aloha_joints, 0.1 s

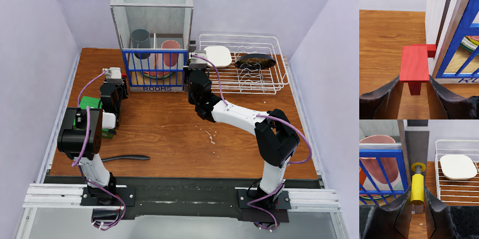R joints 44 109 75 33 41 1, 469 -6 236, 100 5 -1, 5 -100 1, 15. L joints -2 102 39 53 -3 1, 471 305 96, 98 3 -17, 3 -100 0, 32. Camera -168 68 934, 49 -3 -87, 1 -100 5
[-0.032, 1.775, 0.672, 0.928, -0.052, 0.010, 0.38, 0.768, 1.904, 1.306, 0.569, 0.712, 0.015, 0.18]

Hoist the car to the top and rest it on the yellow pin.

[-0.032, 1.775, 0.672, 0.927, -0.052, 0.010, 0.37, 0.788, 1.880, 1.260, 0.606, 0.747, 0.021, 0.00]
